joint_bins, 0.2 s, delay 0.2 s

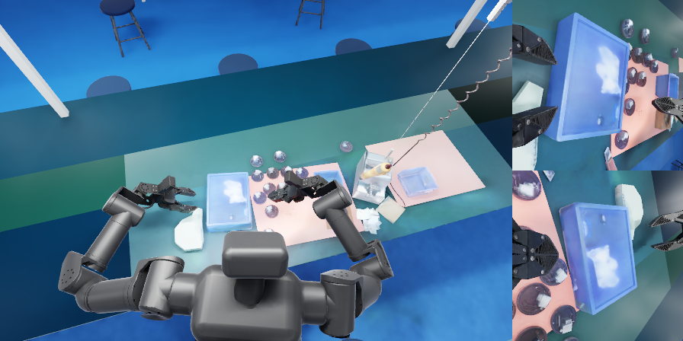R joints -27 -37 30 -109 -3 39 71, 453 -56 116, 4 73 -68, 100 -5 0, 0. L joints 5 62 0 -109 24 21 -63, 402 271 107, 21 -72 -66, -95 -30 1, 61. Camera -90 -11 1272, 50 2 -87, 8 -100 2

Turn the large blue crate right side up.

117 140 139 149 133 116 132 0 110 120 113 141 117 122 118 142
